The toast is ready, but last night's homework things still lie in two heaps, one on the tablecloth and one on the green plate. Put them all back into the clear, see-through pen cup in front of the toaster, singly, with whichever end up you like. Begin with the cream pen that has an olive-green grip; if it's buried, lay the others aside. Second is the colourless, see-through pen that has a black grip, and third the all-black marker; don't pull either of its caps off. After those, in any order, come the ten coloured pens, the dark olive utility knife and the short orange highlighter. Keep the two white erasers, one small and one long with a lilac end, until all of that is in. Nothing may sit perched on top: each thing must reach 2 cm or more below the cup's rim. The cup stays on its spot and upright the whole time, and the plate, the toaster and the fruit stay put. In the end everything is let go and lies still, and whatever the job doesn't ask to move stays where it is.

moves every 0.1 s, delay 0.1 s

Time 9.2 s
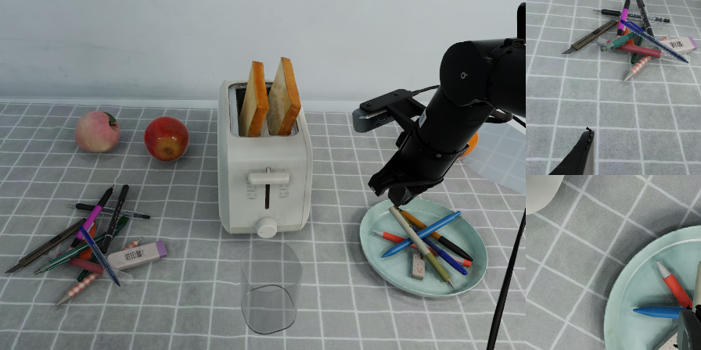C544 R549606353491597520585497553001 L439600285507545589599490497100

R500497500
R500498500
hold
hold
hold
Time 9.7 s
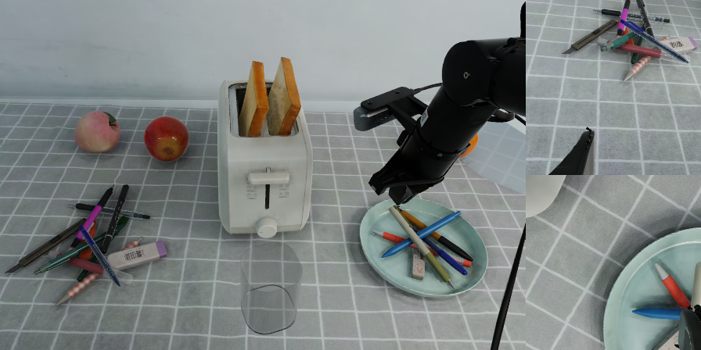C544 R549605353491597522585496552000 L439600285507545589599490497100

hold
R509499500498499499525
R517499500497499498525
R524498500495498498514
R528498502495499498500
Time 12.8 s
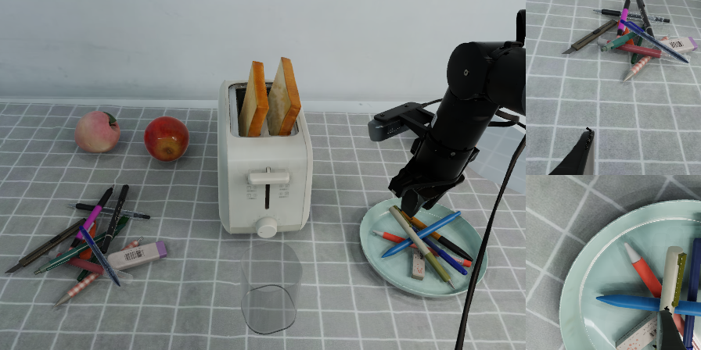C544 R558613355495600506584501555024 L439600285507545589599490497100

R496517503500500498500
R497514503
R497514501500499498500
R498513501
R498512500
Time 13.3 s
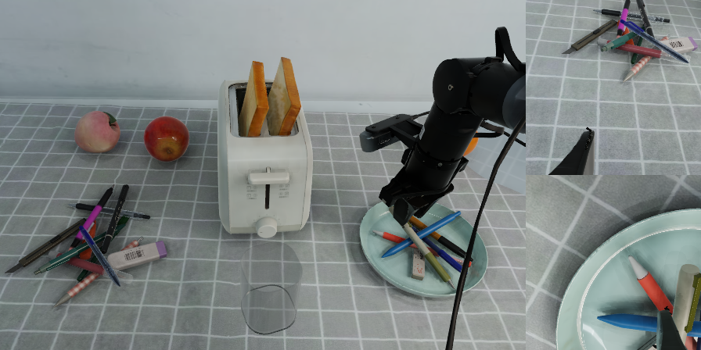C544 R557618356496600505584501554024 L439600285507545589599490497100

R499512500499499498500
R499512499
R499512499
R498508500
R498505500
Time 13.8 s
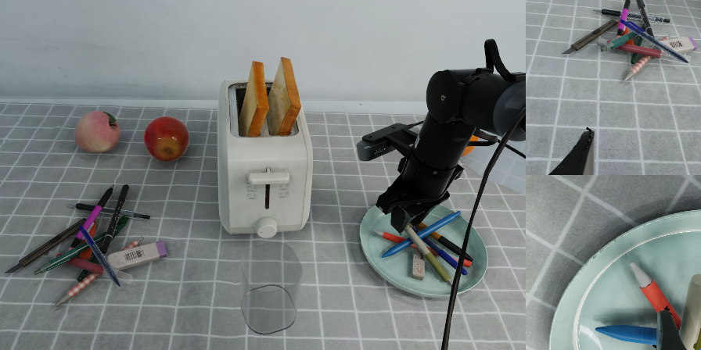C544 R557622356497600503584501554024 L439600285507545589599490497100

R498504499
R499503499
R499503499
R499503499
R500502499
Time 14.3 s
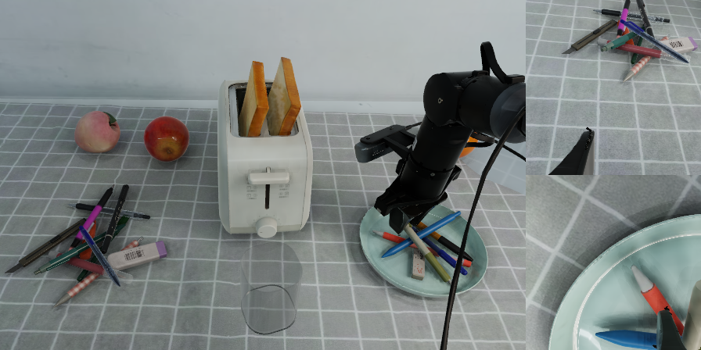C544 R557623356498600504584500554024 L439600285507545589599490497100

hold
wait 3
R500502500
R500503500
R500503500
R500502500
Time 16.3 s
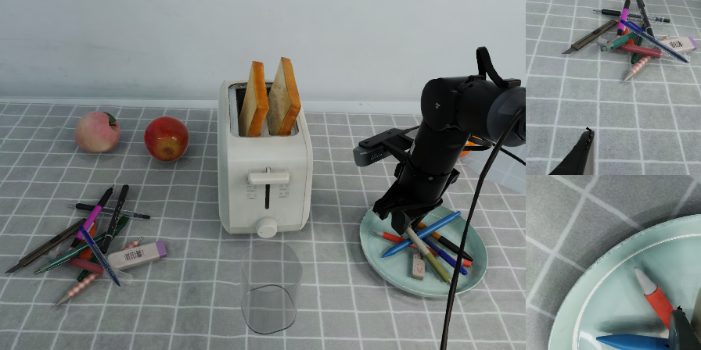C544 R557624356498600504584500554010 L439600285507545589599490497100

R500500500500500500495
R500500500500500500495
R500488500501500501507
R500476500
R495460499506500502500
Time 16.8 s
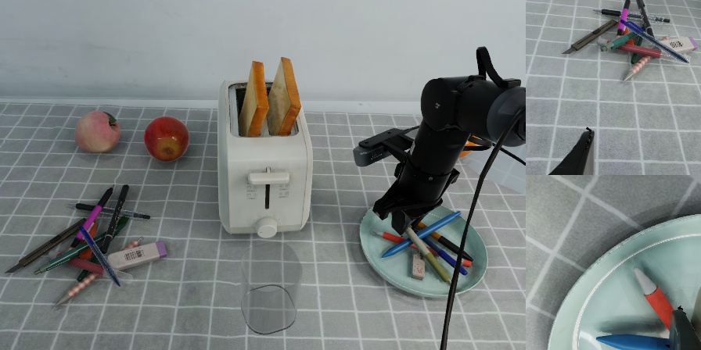C544 R557624356498600504584500554010 L439600285507545589599490497100

R490446498511501503500
R480446496517502506500
R473454492520502507500
R469462491521502509500
R468465492522502510500
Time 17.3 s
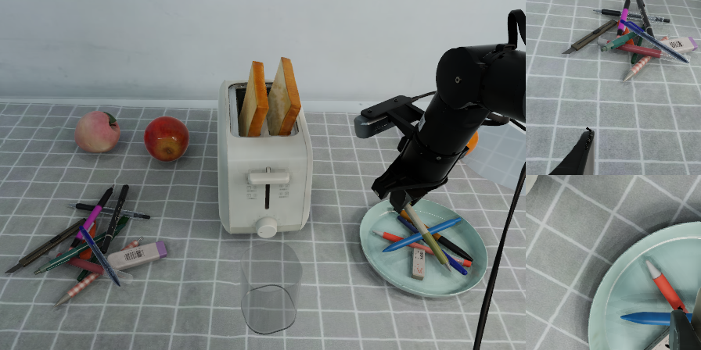C544 R551608354493598520585495553010 L439600285507545589599490497100

R468464493522503512500
R468463494522503513500
R468463494522502514500
R469463493521501515500
R469462493521501516500
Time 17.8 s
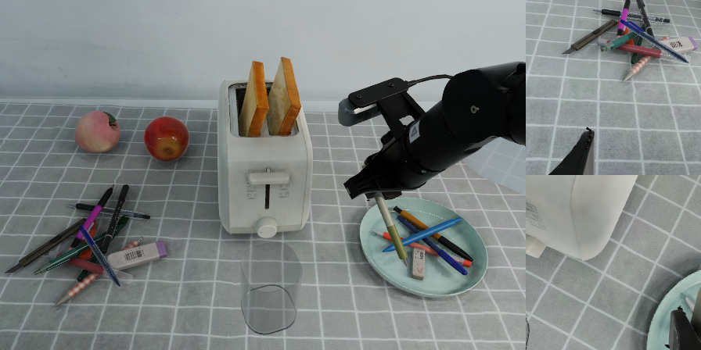C544 R537597349479586546587494549010 L439600285507545589599490497100

R469462493520501517500
R469461492519501518500
R470461492518500518500
R470461492518499519500
R470461492518499519500
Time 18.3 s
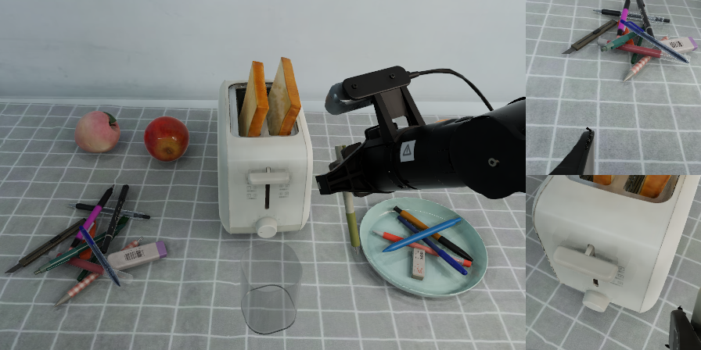C544 R525585346463567564588502548010 L439600285507545589599490497100

R470461491517499520500
R470461491516498521500
R473463491514498519500
R477465492513499518500
R487474495509500512500
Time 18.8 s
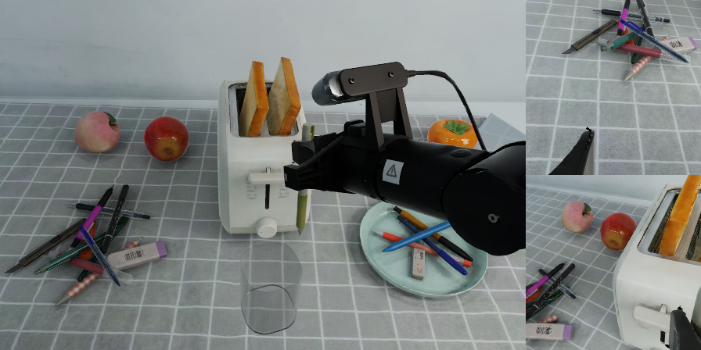C544 R512574342447542573584515552010 L439600285507545589599490497100

R495481498506500507500
R500487500504500503500
R501489500502500502500
R501490500502500502500
R501490500502501502500
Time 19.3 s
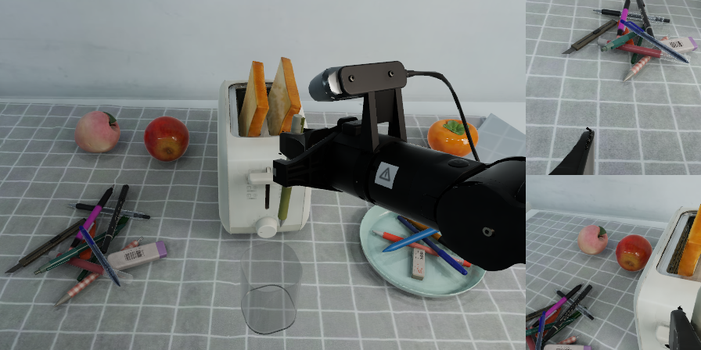C544 R510571341444535575583518553010 L439600285507545589599490497100

R501491500
R501494501
R500496500
R499498500
hold
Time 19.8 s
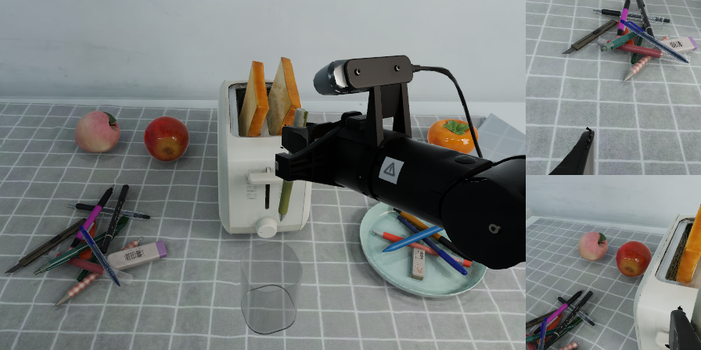C544 R510569341444534576583519553010 L439600285507545589599490497100

hold
hold
hold
R497510499498499498500
R494522497496499496500
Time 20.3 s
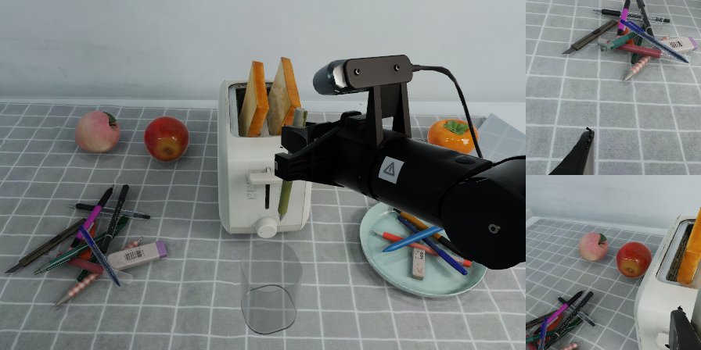C544 R510569341444533576583519553010 L439600285507545589599490497100

R493535494496499497500
R494547492496500497500
R496553490497500498500
R497553490
R499538493
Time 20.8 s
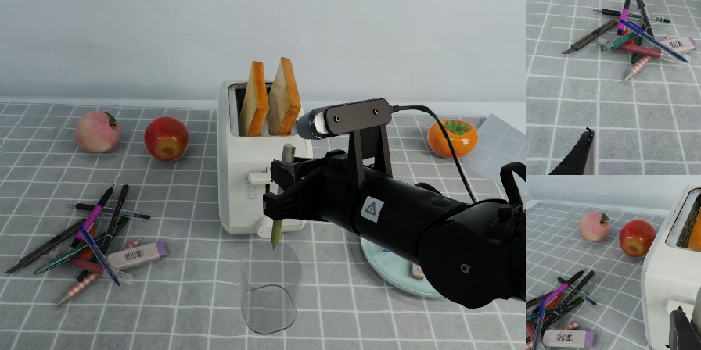C544 R508581338444536574583518554010 L439600285507545589599490497100

R499533494
R498530494498499499500
R498532494
R499529494498498499500
R499525494
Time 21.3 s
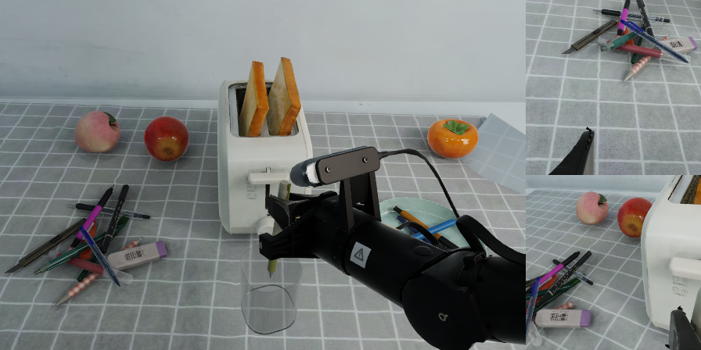C544 R507591336444536574583518553010 L439600285507545589599490497100

R499522494
R499521495
R500520495498498498500
R500520495498498498500
R500520495498499499500
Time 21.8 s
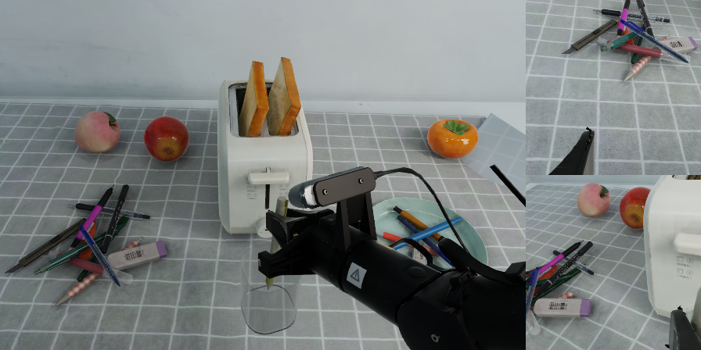C544 R507596335443535574582518555010 L439600285507545589599490497100

R500520496
R501517496
R501513497497499498500
R502512497497499498500
R501511497497499498500
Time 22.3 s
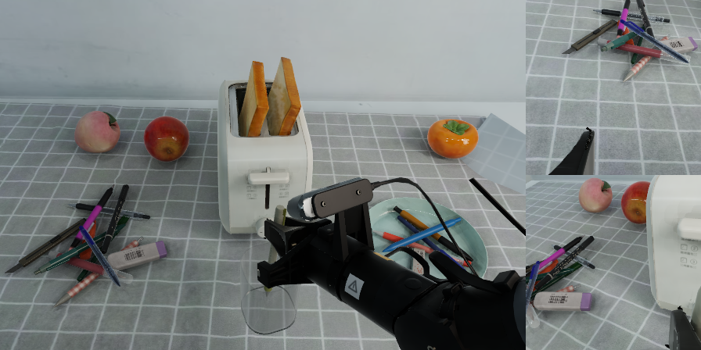C544 R506598334442535574581518555010 L439600285507545589599490497100

R501511497497500498500
R502511498497500498500
R502511498497500498500
R502509498
R501506498
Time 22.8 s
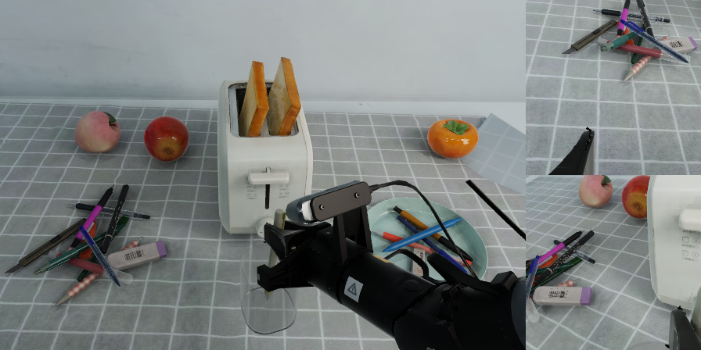C544 R506600333442537573581518555010 L439600285507545589599490497100

R500502499
hold
hold
hold
R500499501500500500518
R500500501500500500518
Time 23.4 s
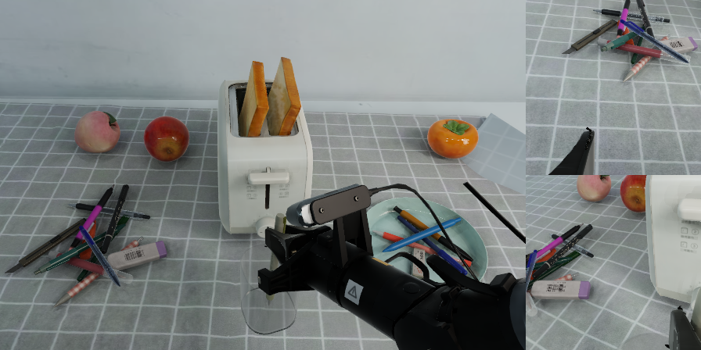C544 R507601333443538573582518555013 L439600285507545589599490497100

R500500500500500500511
hold
hold
hold
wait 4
R505488497499500499500 L502501511496500500460
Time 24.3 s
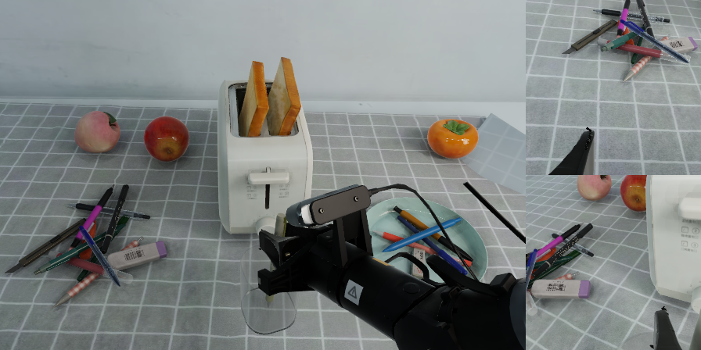C544 R507601333442538572581518555027 L439600285507545589599490497100

R510476494497500498500 L505502522492501500460
R517467489496500496500 L508499535490502501460
R523464486496500494500 L509494543490502500460
R524468486497500493500 L509493543492501500473
R529477482498500493500 L508495543491501500491
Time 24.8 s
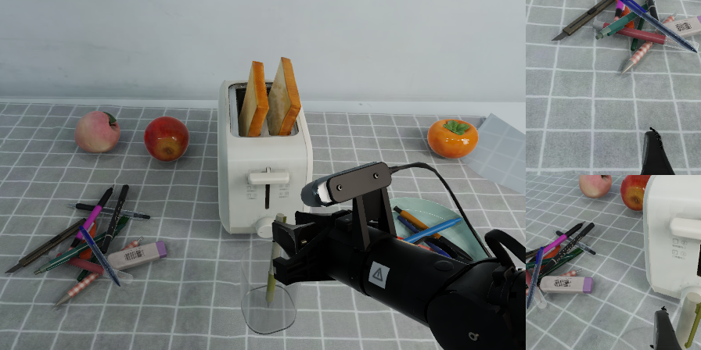C544 R511592329444544570582517555027 L441603294507559580600491497031

R534484478499500493500 L508497542490501500500
R537489475500499492500 L509499543488501501500
R528493482500499494500 L506498531492500500500
R528493482501500494500 L506501530491500501500
R530492479501500493500 L507505531488500501500
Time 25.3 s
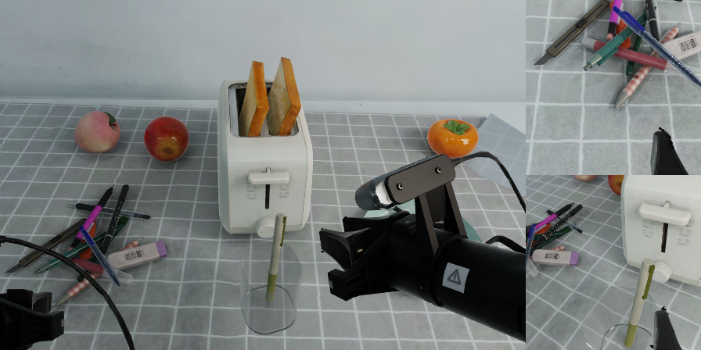C544 R523587321447550568582510556027 L444602310507570571600492498026

R535491474502500492500 L509503537486499502500
R526494481501500494500 L507503526490499501500
R521495484500501495500 L507503526489499502500
R520495486500501495500 L507504531487500502500
R521494485501502495500 L509504536485500502500
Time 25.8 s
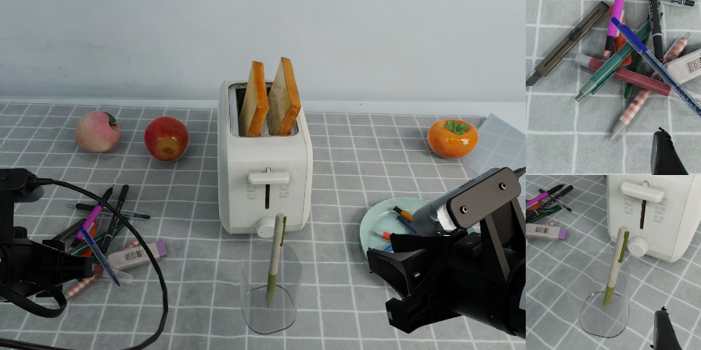C544 R534584313450554568582503558027 L446604323505581559600494501026

R515496489501502496500 L510504538485500502500
R509498494501502497500 L511505538484500502500
R504499498 L511505536484500502500
R502498499 L511505534485500502500
R501498498 L510505530486500502500
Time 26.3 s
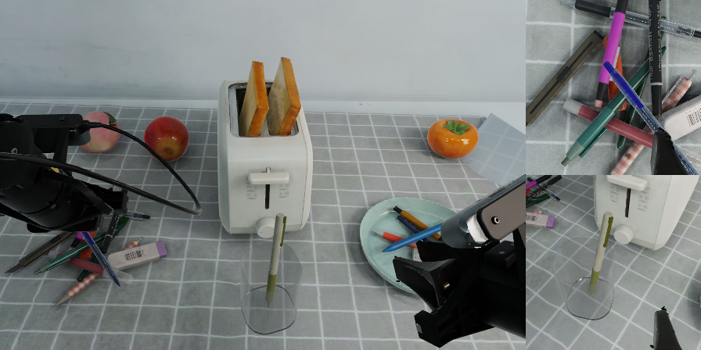C544 R539583311454555569583499556027 L449605340502591542600497503026

R501498498 L509505525488500502500
R500499498 L508504519489500501500
R500499499 L507503513492500501500
L506502510493501501500
L506502509494501500500
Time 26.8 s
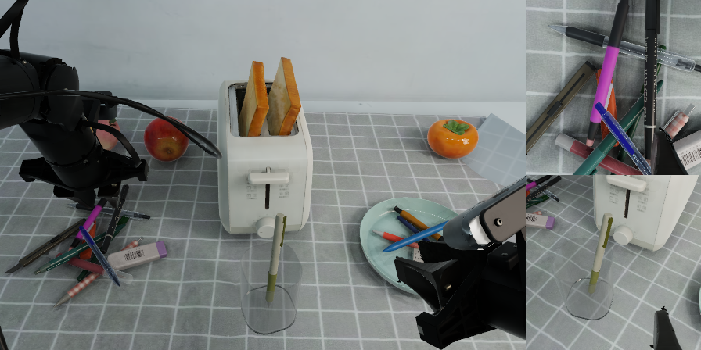C544 R539583311454555570583498556027 L450606351499596529600500504026

L505502508494501500500
L505502506495500500500
L505501506495500500500
L505501506496500500500
L505501506496501500500
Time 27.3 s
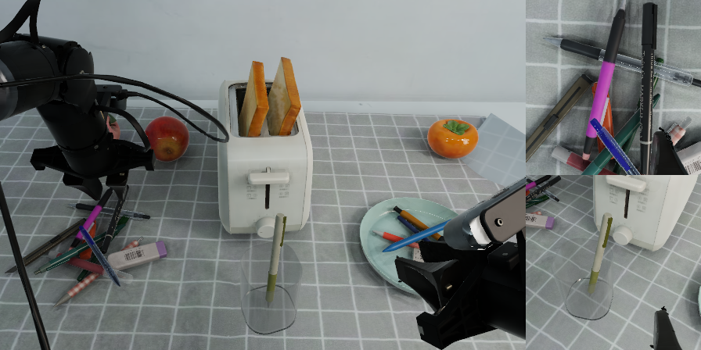C544 R539583311454555570583498556027 L451607355498597524600501504026

L504501503497501500500
L504501500
L504500498
L504500498
L504500498
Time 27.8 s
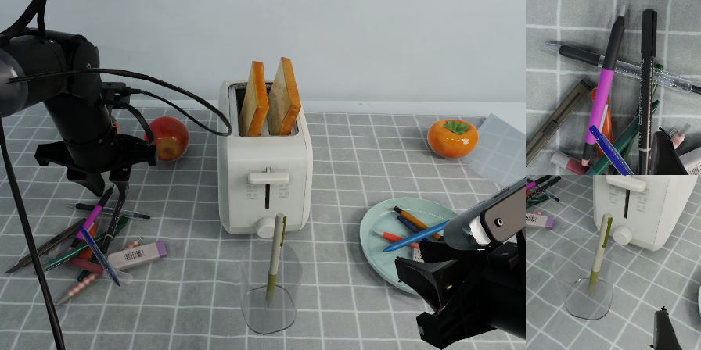C544 R539583311454555570583498556027 L451607357498598522600501504026

L504500498
L503500499
L502500499
hold
hold
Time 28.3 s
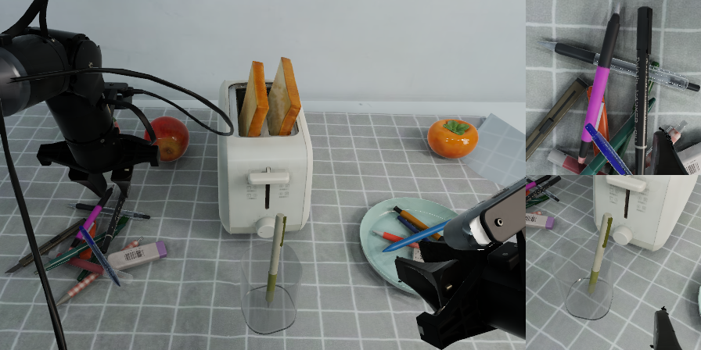C544 R539583311454555570583498556027 L452607356498598521600501503026

hold
L493511503
L487522505
L486531508
L487533508501500499500
L489529508
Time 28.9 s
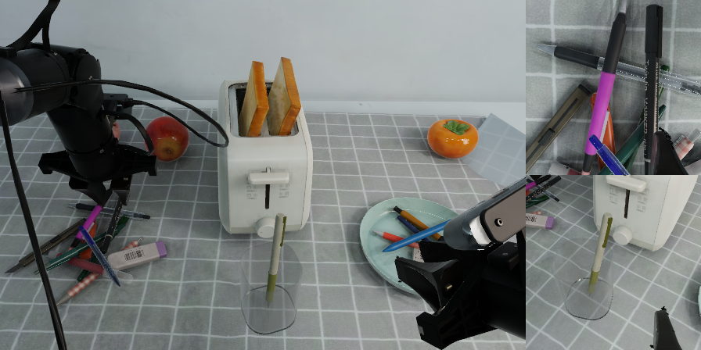C544 R539583311454555570583498556027 L451613357499598520600501502026

L492522506
L494517506
L496514505
L496513504
L496512503
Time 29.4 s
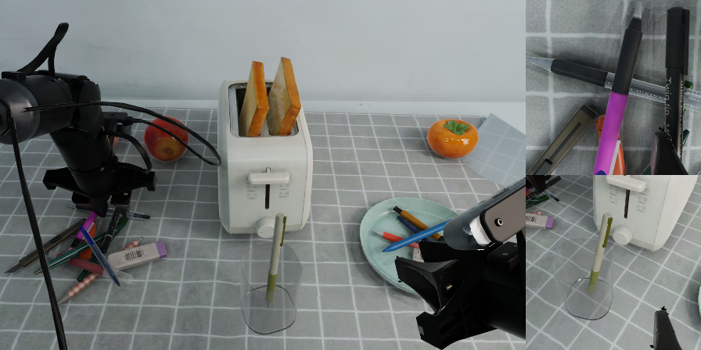C544 R539583311454555570583498556027 L449621359500598520600500501026

L496512503
L496512503
L496512503
L496509503
L496506502
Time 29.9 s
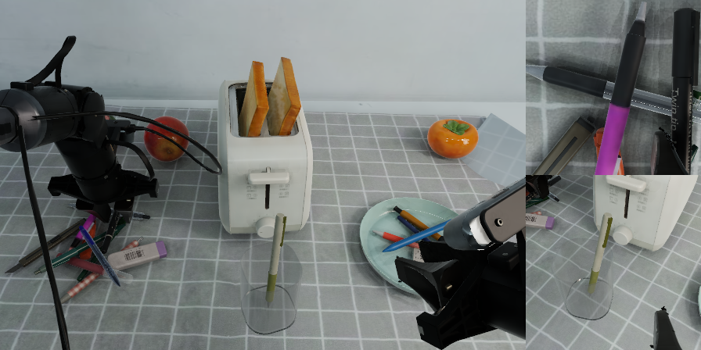C544 R539583311454555570583498556027 L449625360500598520600500501026

L496503501
L496502501
L496502501
L496502501
L497501501
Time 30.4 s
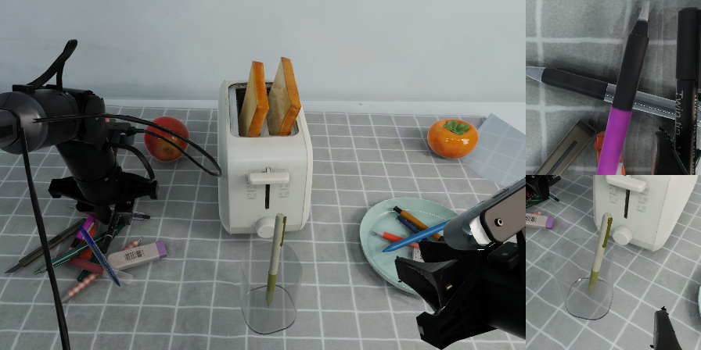C544 R539583311454555570583498556027 L449626360500598520600500501026

L498500501
hold
hold
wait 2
L500500500500500500495
L500500500500500500495
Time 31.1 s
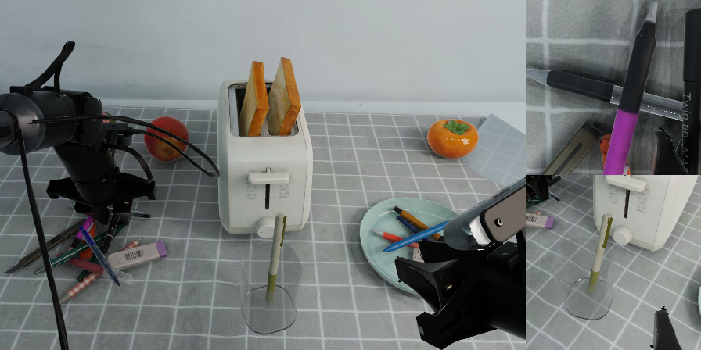C544 R539583311454555570583498556027 L448626360500598521600500502025

L500500500500500500494
L500500500500500500494
L500500500500500500494
L500500500500500500494
L500500500500500500495
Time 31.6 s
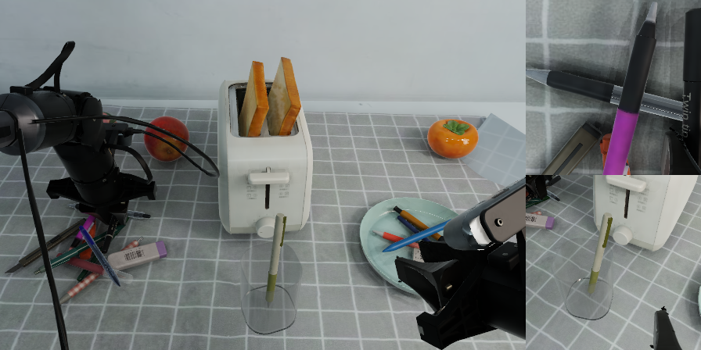C544 R539583311454555570583498556027 L448626360500598521600500502014

L500500500500500500495
L500500500500500500495
L500500500500500500495
L500500500500500500495
L500500500500500500495
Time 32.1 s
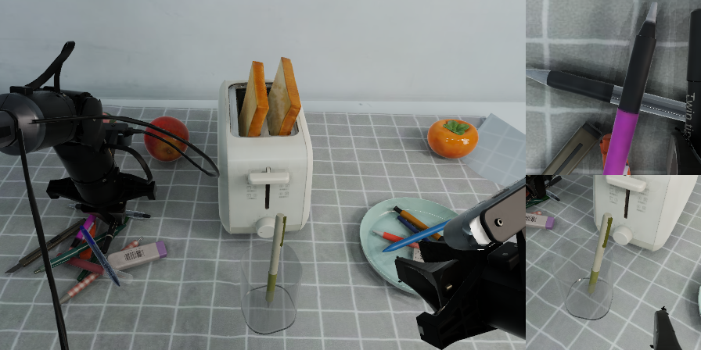C544 R539583311454555570583498556027 L448626360500598521600500502009

L500486500500500500507
L499473499
L488469491
L476469485500501500500
L472477481
L468488477500502500500
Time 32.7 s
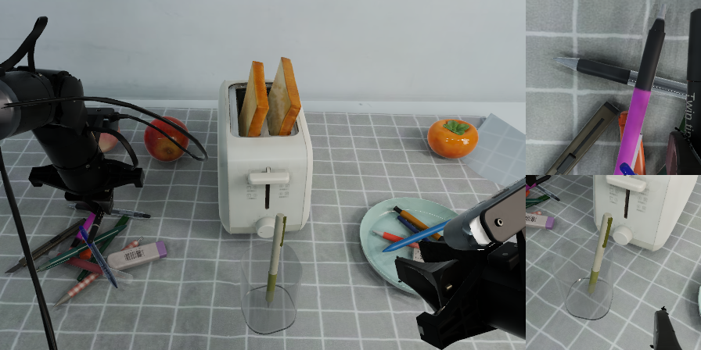C544 R539583311454555570583498556027 L444618358500598522600500502009

L467495474
L465497474
L475497484
L475496485502502500500
L472497483503502501500
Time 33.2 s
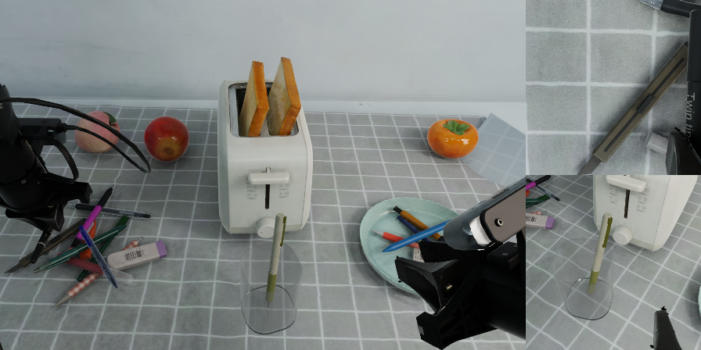C544 R539583311454555570583498556027 L431616348500598520600499501009

L468497478503502501500
L474497484
L474498484
L471499482502500500500
L467500478502500500500
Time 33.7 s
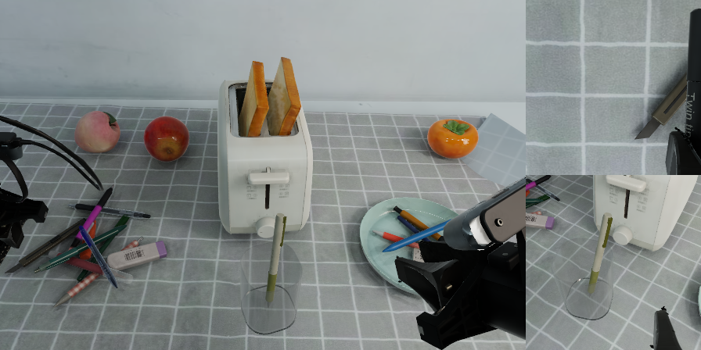C544 R539583311454555570583498556027 L419616339500598522600500500009

L475499485
L482507490
L487514493502500501500
L489518493
L490516494
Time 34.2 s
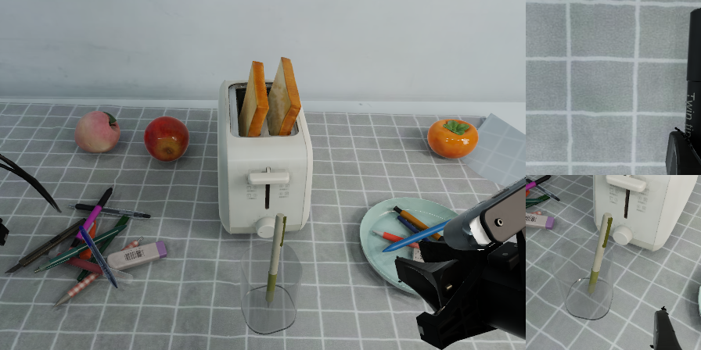C544 R539583311454555570583498556027 L410619333500597524600500501009

L494516497
L498515499
L500514500
L500513500
L500512500
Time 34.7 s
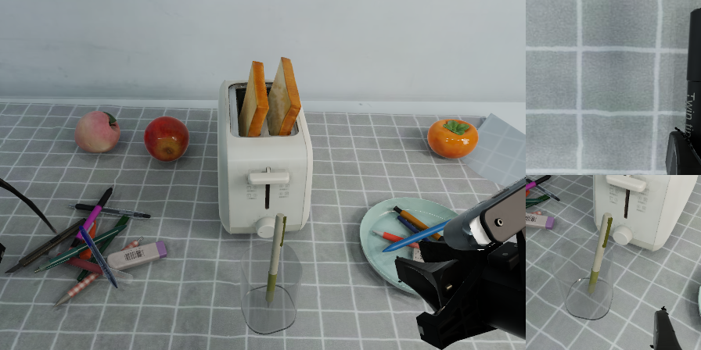C544 R539583311454555570583498556027 L408624332500597525600500501009

L501512500
L501511500
L501509500
L501507500
L501504500
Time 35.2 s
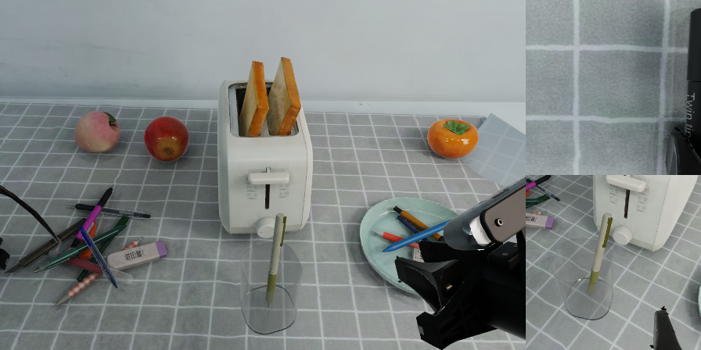C544 R539583311454555570583498556027 L408628332500597525600500501009

L501503499
L501503499
L501503499
L501502500
hold
hold
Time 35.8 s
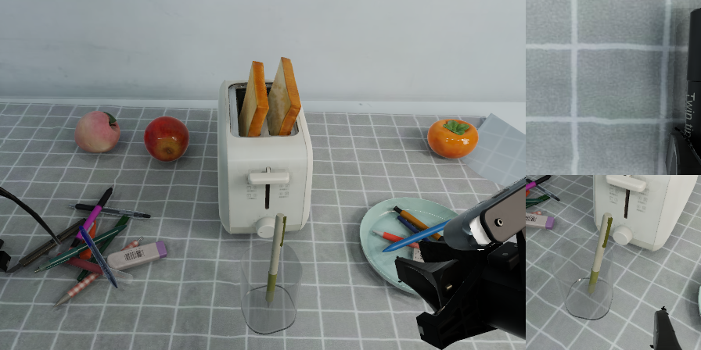C544 R539583311454555570583498556027 L408629332500597525600500501009

hold
hold
L500500500500500500514
L500500500500500500514
L500500500500500500508
hold
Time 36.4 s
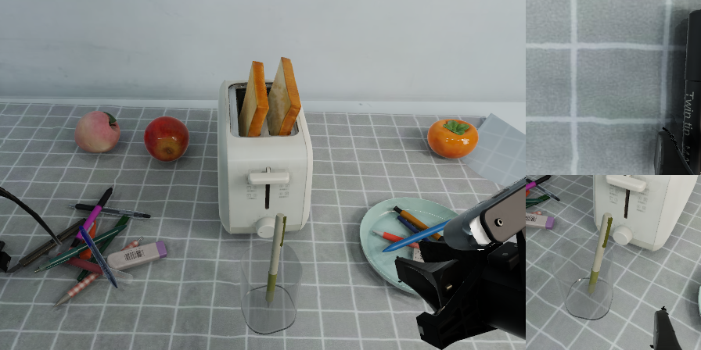C544 R539583311454555570583498556027 L408629332500597525600500501022

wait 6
L500487500
L500473500
L509458507499502500500
L517447514499504500500
L527459520498505500500
L533474523497506500500
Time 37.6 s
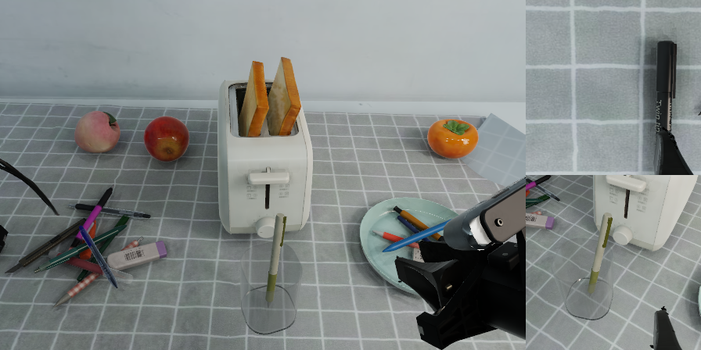C544 R539583311454555570583498556027 L411618335501597525600500499022

L535485524497507500500
L525493516497505501500
L525495516496504501500
L527494519496504501500
L532493523496505501500
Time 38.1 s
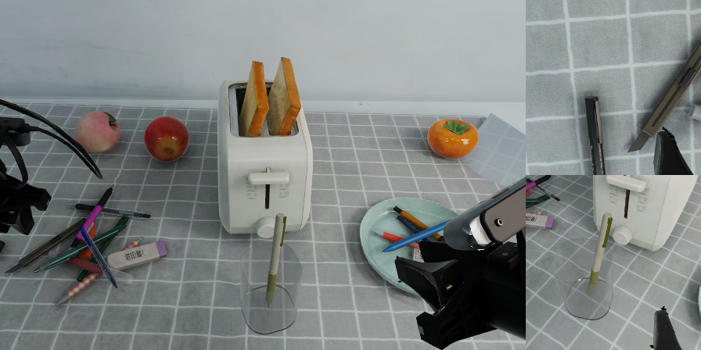C544 R539583311454555570583498556027 L423613345503598522600499491022

L524494516497504501500
L524494516497503501500
L523494517497503501500
L524493518497503501500
L522494514498503501500
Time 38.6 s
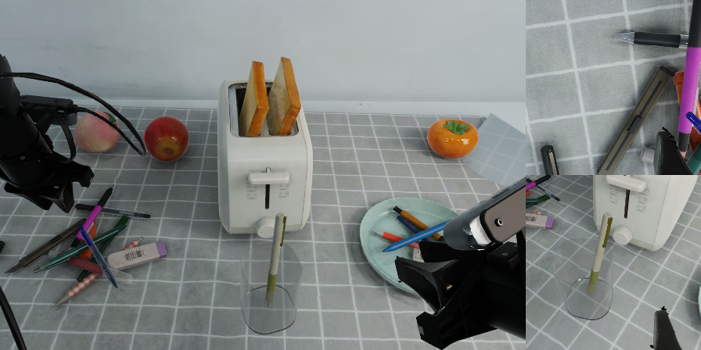C544 R539583311454555570583498556027 L434611354504598519599499485022

L515495509
L512495507498501501500
L509495506
L509495506
L508496505498501502500
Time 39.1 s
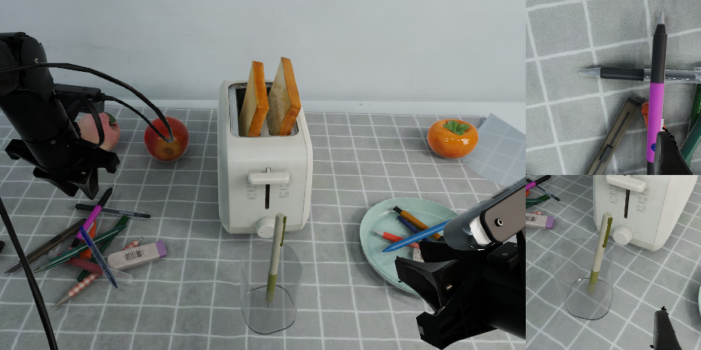C544 R539583311454555570583498556027 L440610359504598518598499482022

L507496504
L506496504
L506495503
L505496503
L503496501
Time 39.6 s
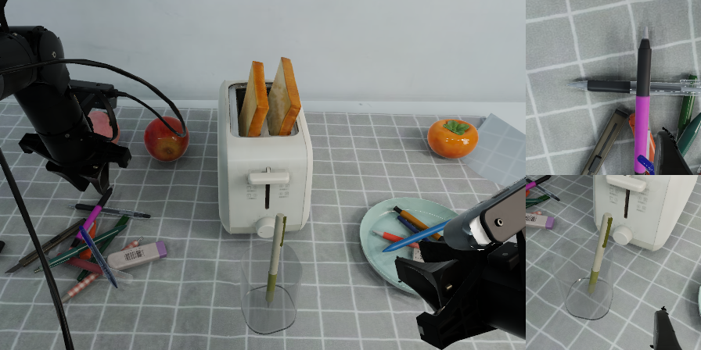C544 R539583311454555570583498556027 L443610361504599516598499481022

L501497500
L500496499
L499496499
L500496499
L500496499
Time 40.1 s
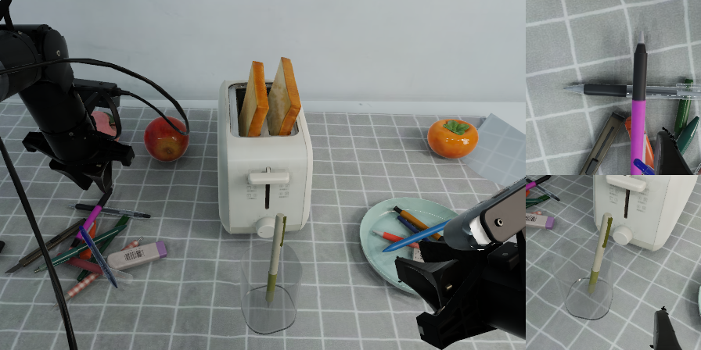C544 R539583311454555570583498556027 L444610362504599517598499481022

L500497499
L500498499
hold
hold
hold
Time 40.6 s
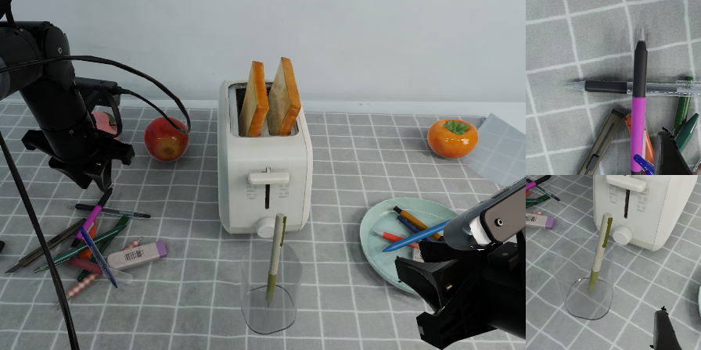C544 R539583311454555570583498556027 L444609361503599516598500481022

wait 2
L497505507
L494511514
L490520521499501500500
L489526521
L489521515
